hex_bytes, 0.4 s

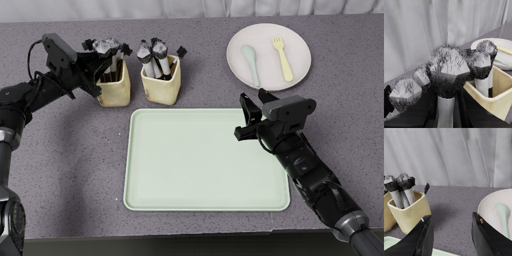R 116 663 423, -41 16 90, 91 19 38, 36. L -204 696 550, 69 20 69, 70 3 -71, 18. Camera 857, -1 88 47, 100 1 0

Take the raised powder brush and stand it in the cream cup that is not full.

800800800800800800A3470280680E800800800FFF
